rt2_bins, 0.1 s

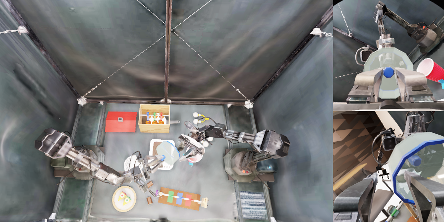R -21 -60 319, -66 74 17, 57 63 -53, 40. L -34 16 304, 38 -93 0, -44 -18 -88, 20. Camera -226 7 1233, 43 -1 -90, 2 -100 2

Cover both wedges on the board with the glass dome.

0 126 131 121 125 120 124 106 121 137 129 130 129 129 238
